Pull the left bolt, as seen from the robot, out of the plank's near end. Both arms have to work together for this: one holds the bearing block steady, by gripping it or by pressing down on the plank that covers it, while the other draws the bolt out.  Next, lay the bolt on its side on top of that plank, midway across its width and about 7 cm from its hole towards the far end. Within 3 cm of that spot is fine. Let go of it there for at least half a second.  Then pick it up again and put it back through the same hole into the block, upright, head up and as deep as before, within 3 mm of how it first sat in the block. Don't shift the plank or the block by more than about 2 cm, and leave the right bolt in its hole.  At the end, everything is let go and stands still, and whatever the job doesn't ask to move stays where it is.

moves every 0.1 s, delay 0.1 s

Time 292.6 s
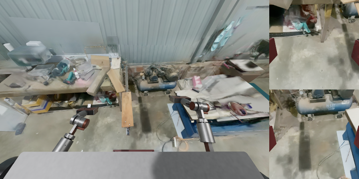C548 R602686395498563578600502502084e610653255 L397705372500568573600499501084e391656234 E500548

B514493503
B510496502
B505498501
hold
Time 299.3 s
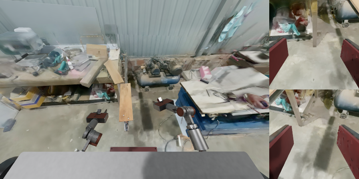C548 R548685377463562570589502546042e604656249 L428697358502553585600499498056e418653212 E500548

R439501479501483501484 L536496481506501499490e523488475
R439503479501482500488 L535496481507502501492
R439504479501481501483 L536497481508501500489
R441505480501480501487 L535498481508501500491e503493483
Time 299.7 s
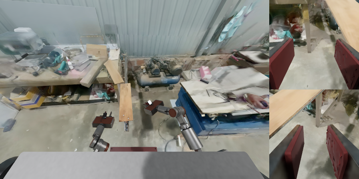C548 R522686367446561558574501568019e601655252 L443694351504544590600497497042e429648202 E500548

R441508481501478501485 L538500481508503503487e470507491
R441510482501476501490 L540500481510503503490
R449512486501476501500 L540502484513504503495
R456513490501477501500 L537504489513504503500e453520533
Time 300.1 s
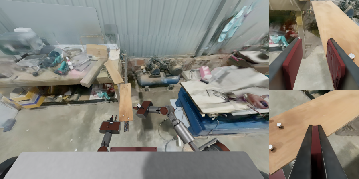C548 R497690359429559537546500589000e598653263 L459695343505532594600497496026e421649200 E500548

R469512495500481501500 L528505497511502502500e470516537
R479510498500485501500 L521505503510502501500
R488507500500491500500 L512504504507502501500
R493505501500494500500 L507503504504501501500
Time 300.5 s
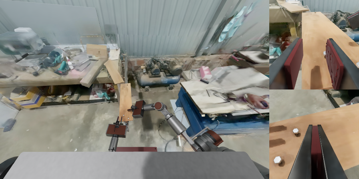C548 R486695357421559518522500598000e592648275 L469697341508518598600500492024e409655213 E500548

R497502500500497500500 L503502503
Le497502506
Le496501504
hold
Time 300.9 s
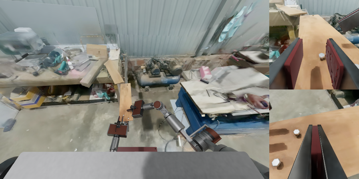C548 R484696357420558515518500598000e590647277 L471697342508515599600500491024e408656216 E500548

hold
hold
R498504501 L502503502
R495507501 L503505505
R492512501 L506509511
